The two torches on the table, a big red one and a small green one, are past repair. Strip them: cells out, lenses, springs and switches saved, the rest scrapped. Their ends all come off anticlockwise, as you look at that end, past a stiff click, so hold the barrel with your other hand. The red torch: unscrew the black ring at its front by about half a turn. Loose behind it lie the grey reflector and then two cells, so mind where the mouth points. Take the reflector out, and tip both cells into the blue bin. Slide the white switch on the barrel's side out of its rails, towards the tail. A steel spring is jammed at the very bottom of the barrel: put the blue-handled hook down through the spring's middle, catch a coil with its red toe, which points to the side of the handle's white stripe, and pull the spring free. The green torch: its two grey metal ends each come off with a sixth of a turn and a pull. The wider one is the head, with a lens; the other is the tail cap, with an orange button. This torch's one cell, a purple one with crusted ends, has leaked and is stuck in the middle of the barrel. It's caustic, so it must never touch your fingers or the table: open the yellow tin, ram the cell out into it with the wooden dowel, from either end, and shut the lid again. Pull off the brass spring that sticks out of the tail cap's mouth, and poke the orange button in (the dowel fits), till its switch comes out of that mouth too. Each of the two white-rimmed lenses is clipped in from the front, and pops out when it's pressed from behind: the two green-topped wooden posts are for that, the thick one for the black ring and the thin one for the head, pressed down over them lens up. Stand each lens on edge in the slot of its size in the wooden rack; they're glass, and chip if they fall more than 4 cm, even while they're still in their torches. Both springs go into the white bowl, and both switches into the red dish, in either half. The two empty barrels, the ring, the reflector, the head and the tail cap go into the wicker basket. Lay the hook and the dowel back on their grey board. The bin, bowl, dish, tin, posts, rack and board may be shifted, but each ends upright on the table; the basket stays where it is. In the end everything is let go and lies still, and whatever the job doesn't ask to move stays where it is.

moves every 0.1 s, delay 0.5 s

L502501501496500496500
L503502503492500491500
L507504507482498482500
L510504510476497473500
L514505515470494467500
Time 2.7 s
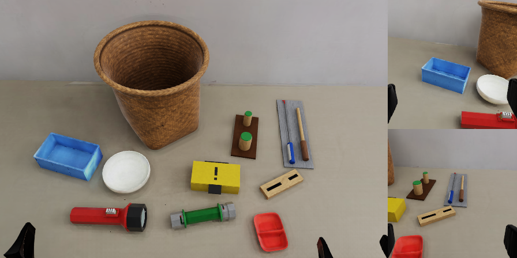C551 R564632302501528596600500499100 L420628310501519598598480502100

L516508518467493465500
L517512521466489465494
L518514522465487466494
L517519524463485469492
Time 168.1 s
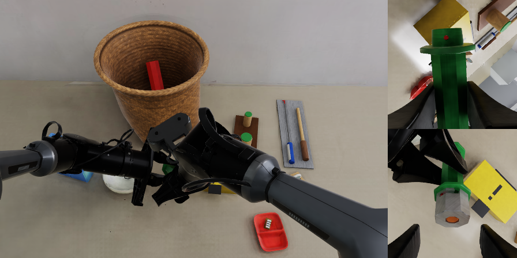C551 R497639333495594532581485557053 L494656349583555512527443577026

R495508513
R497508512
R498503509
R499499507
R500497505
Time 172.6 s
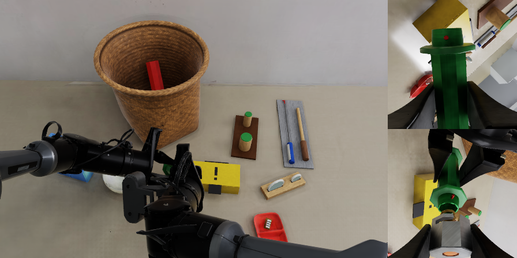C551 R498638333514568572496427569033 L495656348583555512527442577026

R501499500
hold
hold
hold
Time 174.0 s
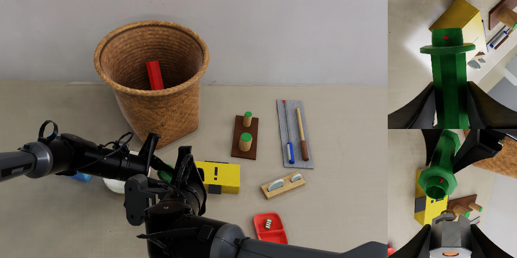C551 R500639332516567572495428569033 L491657346579561510536441572026

L435512480520540534490
L433511489519535534490
L432510498519530533490
L448515505516520525490
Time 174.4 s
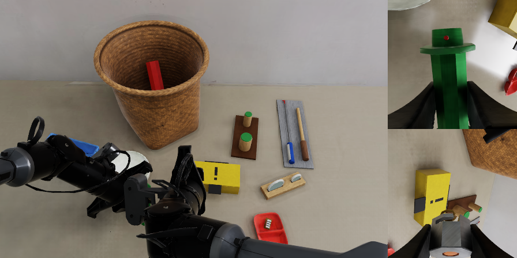C551 R499638333516567572496427569033 L473664333553585500581449530026

L464520509512513517490
L482523510508506508490
L492525509505502503490
L498518506503501501490
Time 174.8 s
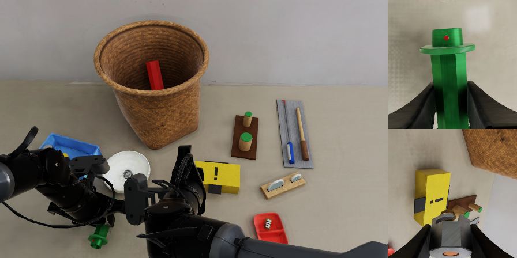C551 R499638333516567572496427569033 L451668325520598502597480484026

L499510505
L499504505
L499502504
L499502503
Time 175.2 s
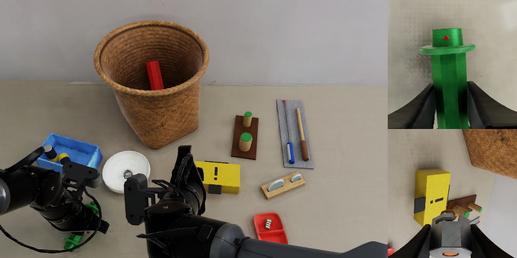C551 R499638333516567572496427569033 L440674327504599512594500467026

L499502503
L499502503
L499501502
hold
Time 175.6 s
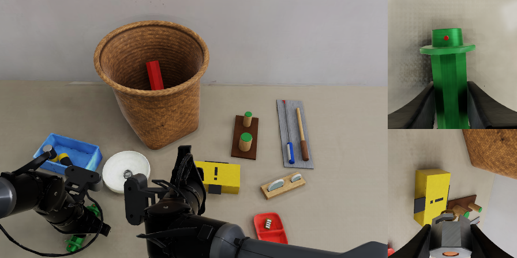C551 R499638333516567572496427569033 L440677327504599513594500467026

hold
hold
R496495499495498505490 L500500500500499500519
R491489498490497509490 L500500500500500500519
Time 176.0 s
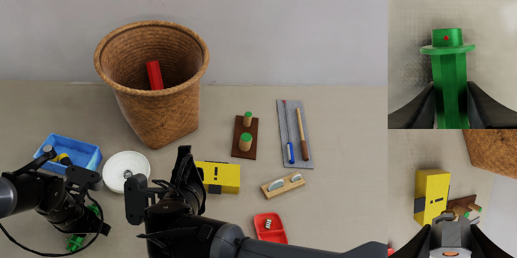C551 R499638333516567572496427569033 L440678328504599514594501466026

R486482498479494519490 L500491500500500500515
R483478499470492528490 L500481499
R488484501465492535490 L509469498498493494500
R494491502464492538490 L517461499497487489500
R500501501465495541490 L529464498494476480500
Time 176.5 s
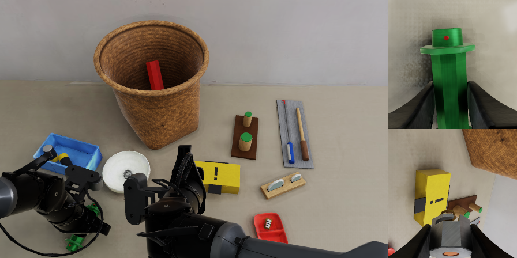C551 R499637332515569571496429570033 L439678328504599514594501467035

R503505501466499543490 L538469498492467473500
R498506495469502545490 L542473499489462469500
R493508489471504545490 L543474501487460468500
R489506488478504537490 L542473504485461467500
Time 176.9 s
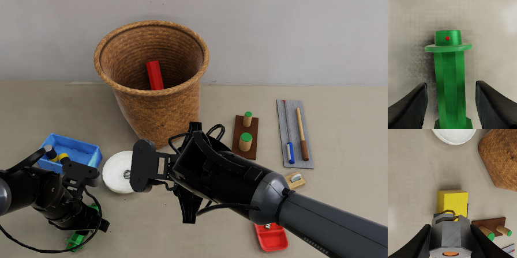C551 R497632333494587549508451587033 L440674328504599514595500468043

R487502490484505529490 L542472505483462467500
R490499494491503517490 L542468508481465465492
R494499497495502509490 L543466509479467464492
R498501499497502505490 L543461512477470462492
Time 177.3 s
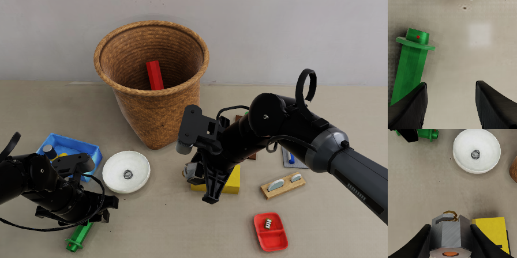C551 R499632333447584513521498598033 L451665327527596509596472507043

R500502500498502503490 L543457516476472461500
R500503500498501502490 L543454517479476462500
R500502500498501502490 L542454518482480464500
L538463512488488474500
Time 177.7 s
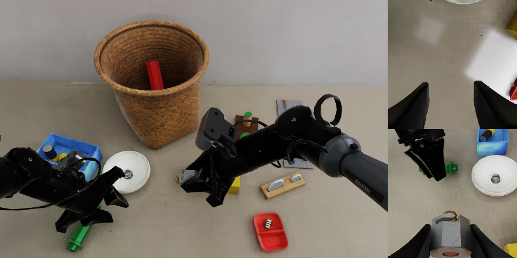C551 R496632330425566505523519596033 L464657328554584510569450553038

L535473505493494483500
L525482500497498491500
L514489499499500495500
L507493501
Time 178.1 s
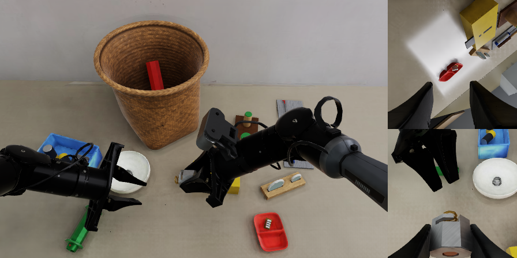C551 R496632330424565504523520595033 L477646333578561514525450583033

L505493501
L505493501
L505493501
L504495500
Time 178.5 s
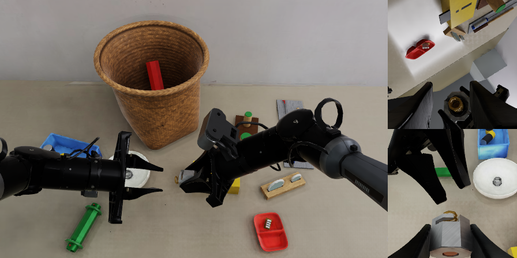C551 R496632330423564504523521595033 L486639334585549516510455589033

L503496499
L502498499
L501499499
hold
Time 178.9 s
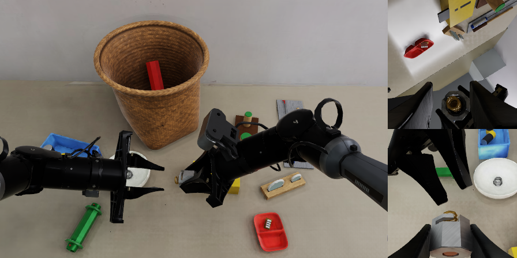C551 R496632330423564504523521595033 L487639334586549516509455589033

hold
hold
hold
hold
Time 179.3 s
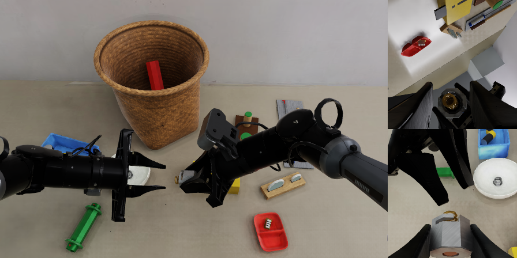C551 R496632330423564504523522595033 L487638335586548517508454589033

L504497498
L508494496
L512494496
L513494498
L512496501
L510498503
L506499503500498500495
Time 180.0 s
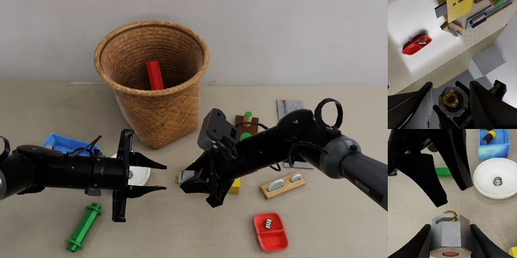C551 R496632330423564504523522595033 L488638334587547515509454589033

L502500503500498500495
L500501502500498501495
L499502502
L499502502500499501493
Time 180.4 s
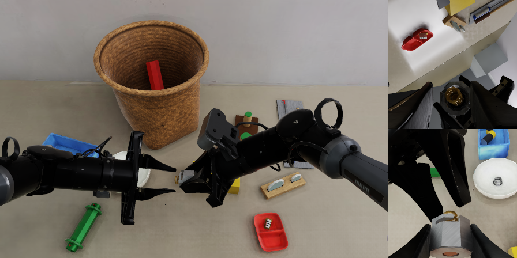C551 R496632330423564504523522595033 L493637332587547514510455589033

L499501502500499501494
L499501501500499501490
L499501501500499501493
L499500500500500500492
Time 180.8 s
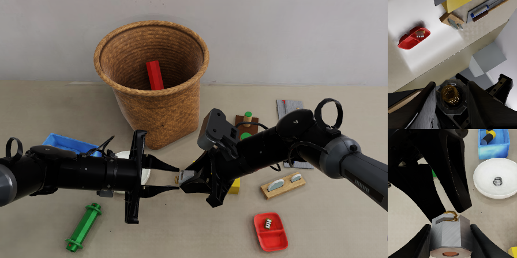C551 R496632330423564504523522595033 L494636333587546515509454589027

L500500500499500500494
L500500500500500500495
L500500500500500500495
L500500500500500500495
